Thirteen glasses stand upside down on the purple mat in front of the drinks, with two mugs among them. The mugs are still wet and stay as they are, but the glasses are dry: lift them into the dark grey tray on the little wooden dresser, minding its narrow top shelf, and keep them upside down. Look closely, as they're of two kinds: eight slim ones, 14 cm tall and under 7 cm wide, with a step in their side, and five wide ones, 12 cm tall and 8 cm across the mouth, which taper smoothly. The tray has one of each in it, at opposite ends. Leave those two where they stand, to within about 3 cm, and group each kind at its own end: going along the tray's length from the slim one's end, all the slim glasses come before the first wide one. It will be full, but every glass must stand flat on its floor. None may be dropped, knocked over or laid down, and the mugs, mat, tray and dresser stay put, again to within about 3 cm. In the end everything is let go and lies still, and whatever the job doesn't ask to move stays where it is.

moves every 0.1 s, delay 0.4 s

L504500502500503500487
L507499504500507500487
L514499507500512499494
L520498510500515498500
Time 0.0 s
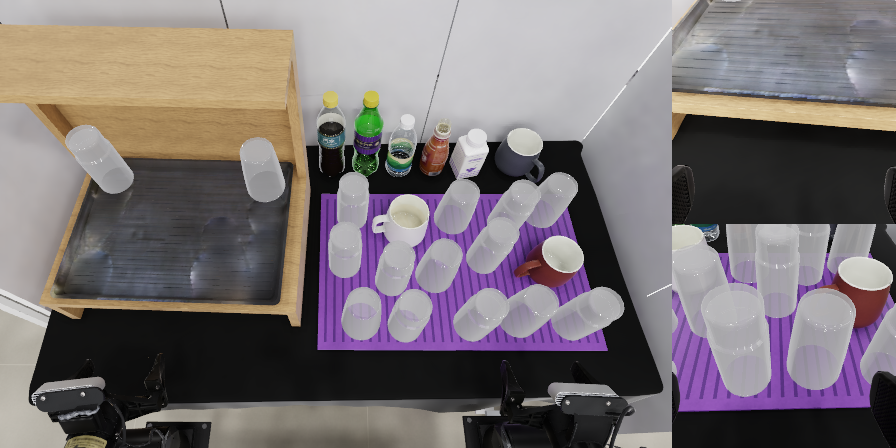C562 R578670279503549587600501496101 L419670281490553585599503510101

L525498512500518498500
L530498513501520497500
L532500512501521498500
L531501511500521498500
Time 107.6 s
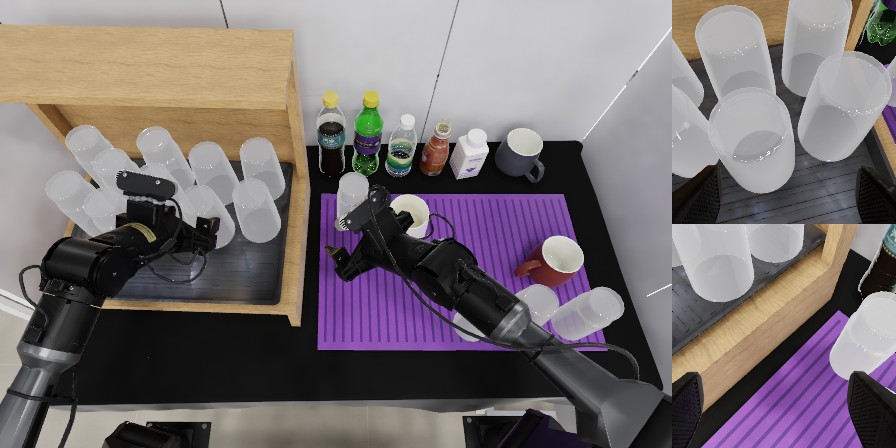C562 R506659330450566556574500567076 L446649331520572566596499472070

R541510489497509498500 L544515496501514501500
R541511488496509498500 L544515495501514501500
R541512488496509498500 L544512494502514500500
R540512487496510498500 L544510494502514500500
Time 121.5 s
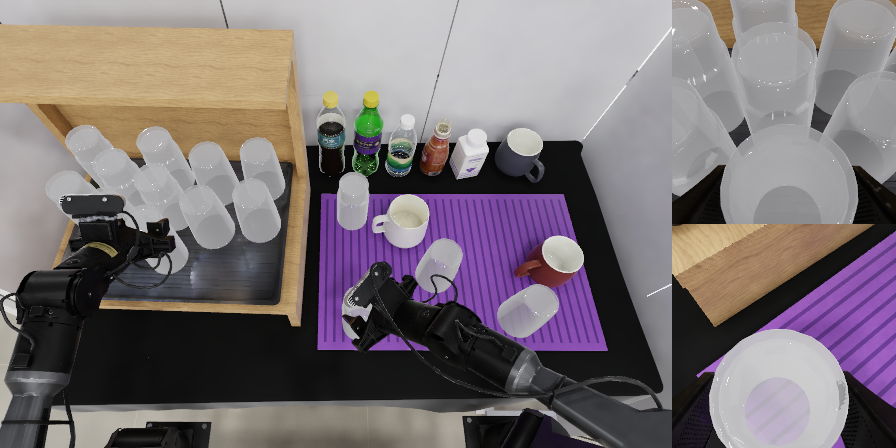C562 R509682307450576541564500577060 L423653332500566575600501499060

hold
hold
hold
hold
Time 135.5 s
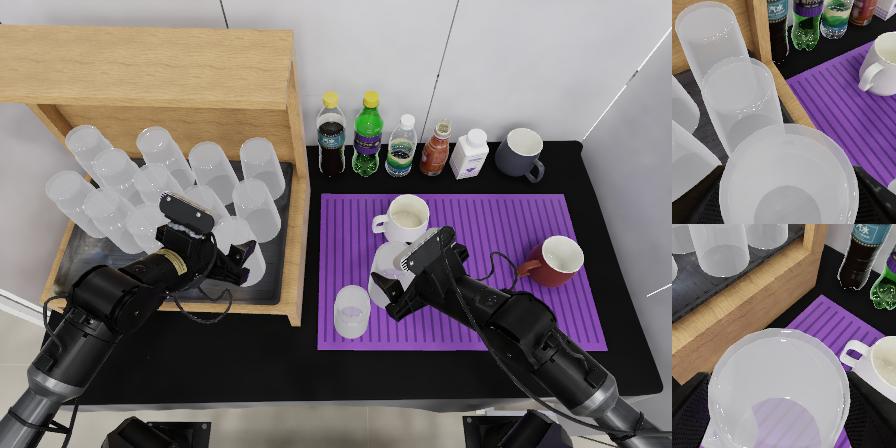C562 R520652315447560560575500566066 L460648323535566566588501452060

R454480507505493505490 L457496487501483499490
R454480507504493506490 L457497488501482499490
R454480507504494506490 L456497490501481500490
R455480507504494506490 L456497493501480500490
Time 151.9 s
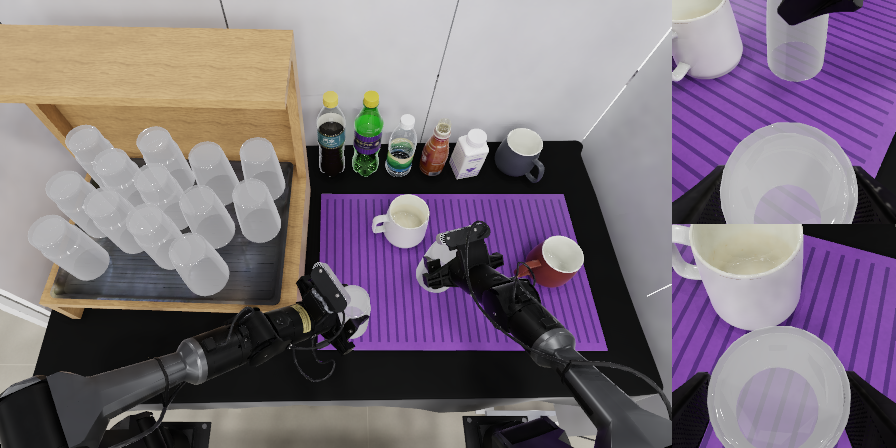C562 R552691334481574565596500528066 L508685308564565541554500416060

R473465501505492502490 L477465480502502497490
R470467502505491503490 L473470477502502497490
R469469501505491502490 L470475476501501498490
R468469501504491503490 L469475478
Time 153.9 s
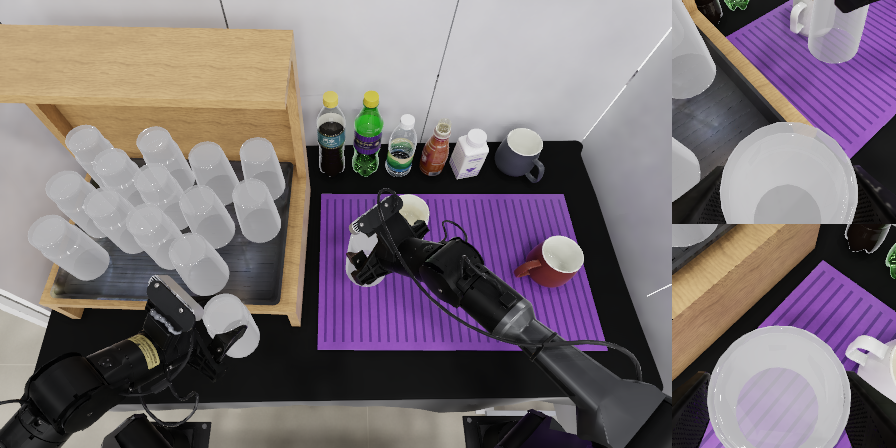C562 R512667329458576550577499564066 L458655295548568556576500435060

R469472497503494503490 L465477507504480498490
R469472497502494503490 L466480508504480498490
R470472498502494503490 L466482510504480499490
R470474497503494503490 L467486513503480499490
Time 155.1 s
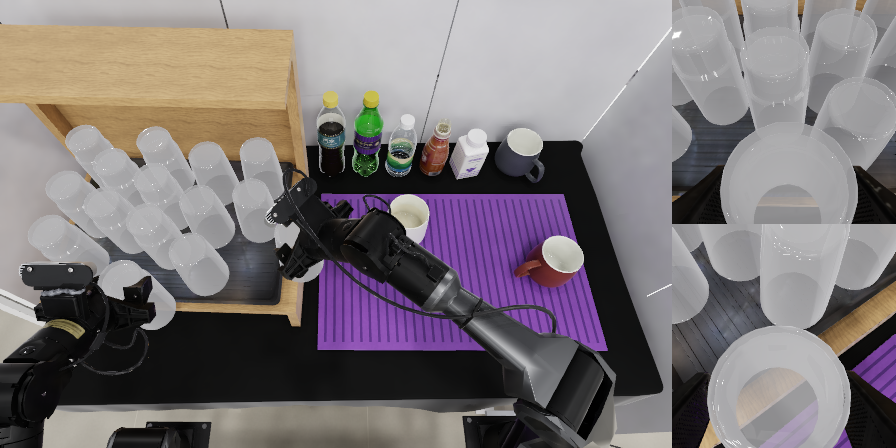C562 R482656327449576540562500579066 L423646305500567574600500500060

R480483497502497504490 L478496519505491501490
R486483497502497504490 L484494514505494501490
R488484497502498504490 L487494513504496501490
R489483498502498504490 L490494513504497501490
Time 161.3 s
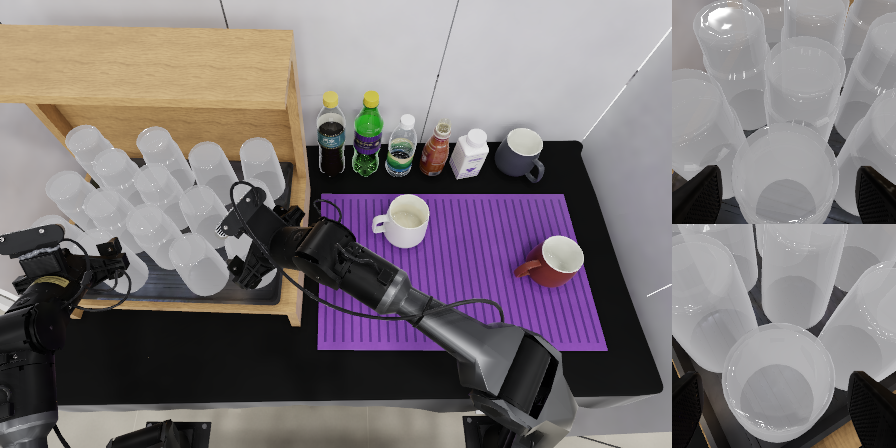C562 R465655324441571539555500584076 L405650319481564575597500525070

R507496495 L502495489
R506497495 L502495490
R507497495 L502495491
R507498495500500501500 L502496491
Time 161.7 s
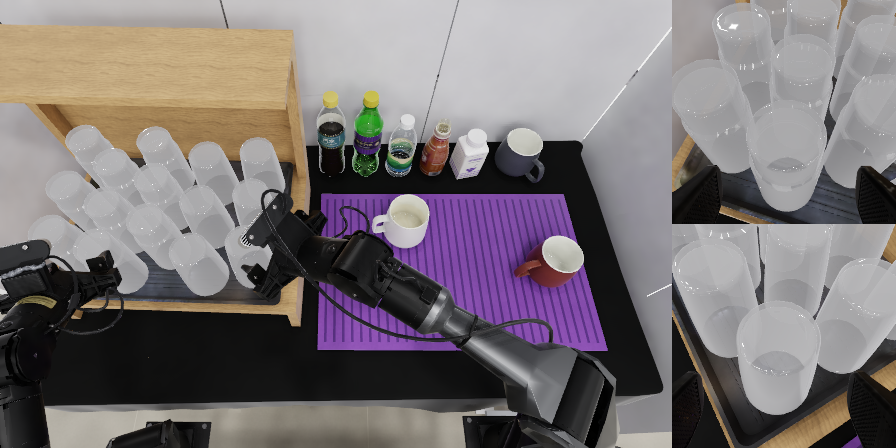C562 R472649319437566541554499584076 L407644311480564574597500526070

R507498496 L501496491
R505500497 L501498493
R502501498 L500499496
L501500498
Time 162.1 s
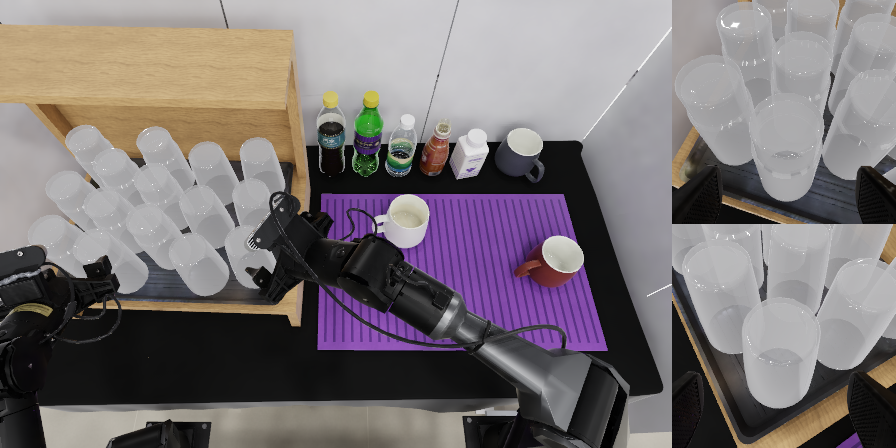C562 R474647318436565541554500584076 L408642308480564574597500526070

L501499498
hold
hold
hold
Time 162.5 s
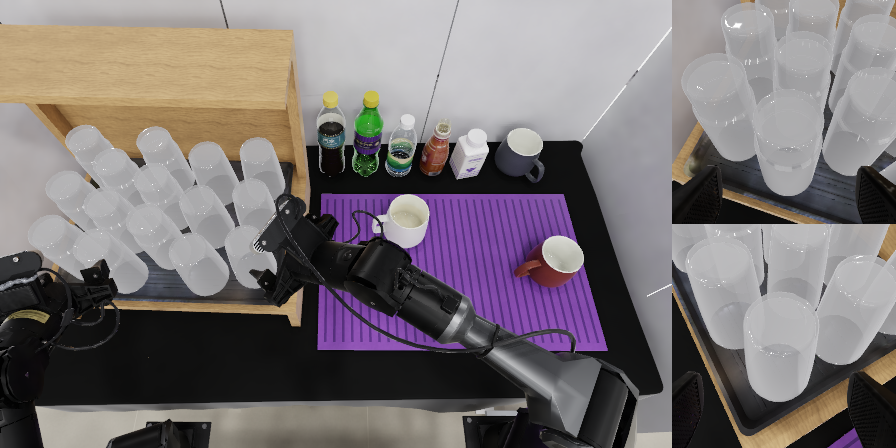C562 R476647317436565541554500584076 L408641306479564574596500527070

hold
hold
hold
hold
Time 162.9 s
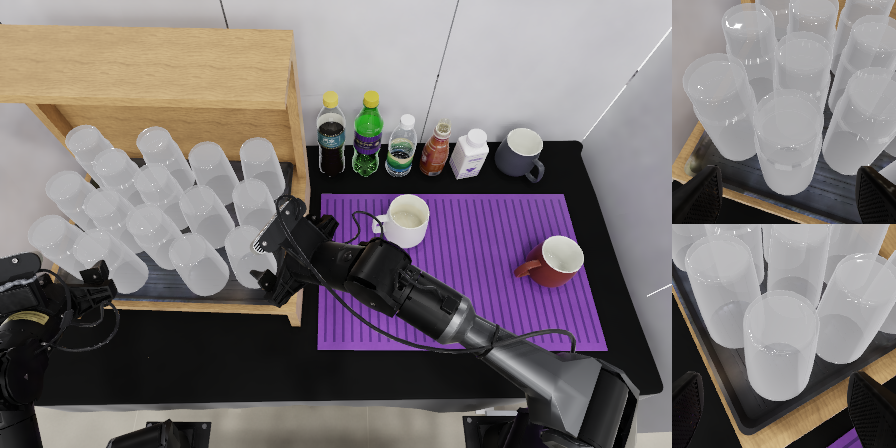C562 R476647317436565541554500584076 L408641306479564574596500527070

hold
hold
hold
hold
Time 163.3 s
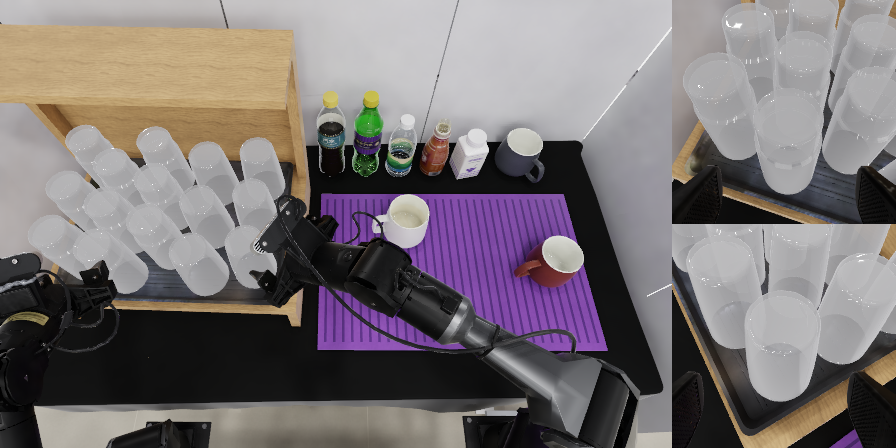C562 R476647316436565541554500584076 L408641306479564574596500527070

hold
hold
hold
hold
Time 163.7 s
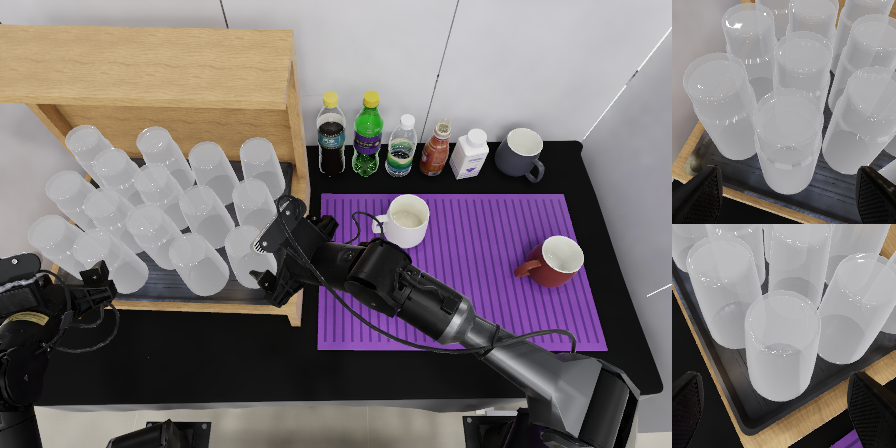C562 R476647316436565541554500584076 L408641306479564574596500527070

hold
hold
hold
hold
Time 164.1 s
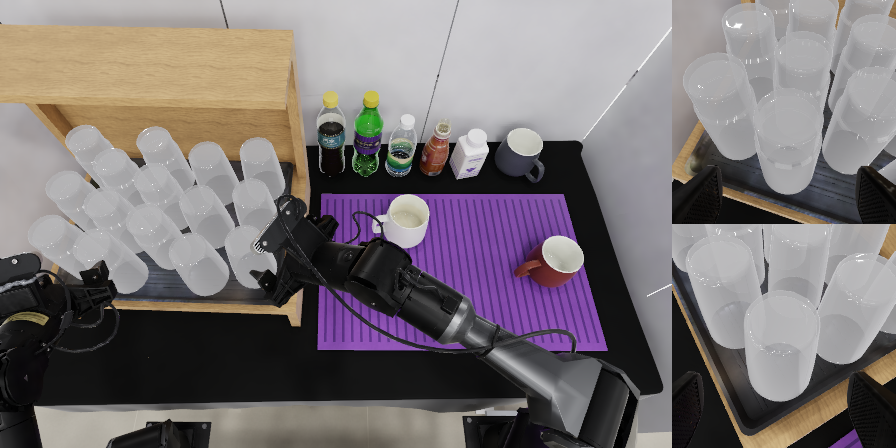C562 R476647317436565541554500584076 L408641306479564574596500527070

done
